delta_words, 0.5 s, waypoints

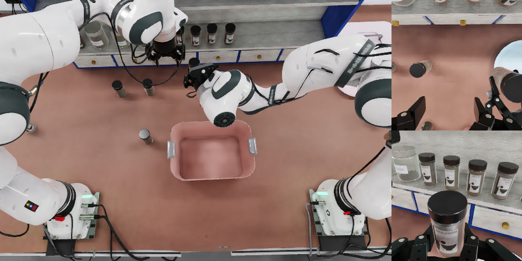R -9 873 591, -28 47 84, 95 -2 32, 43. L -112 798 569, -2 100 1, 100 2 3, 72. Camera 1045, -1 94 35, 100 1 0

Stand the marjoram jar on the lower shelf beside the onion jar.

R right 187 up 15 away 89 tipaway 1 cw 7 tipleft 1 close 40 L left 90 down 33 near 3 tipnear 1 cw 35 tipright 1 open 1
